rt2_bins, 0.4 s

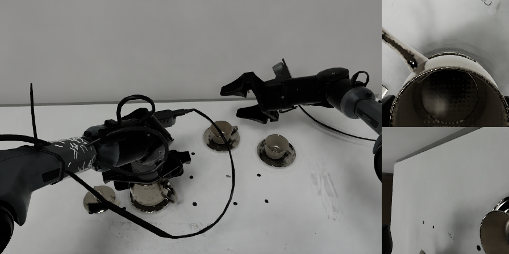R 570 -101 118, 36 82 -44, 9 -50 -86, 85. L 398 93 71, 31 11 -95, 26 -96 -3, 80. Camera 16 3 620, 69 0 -72, -2 -100 -2

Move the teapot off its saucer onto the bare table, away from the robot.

0 121 127 118 65 95 183 41 183 150 136 128 129 104 155
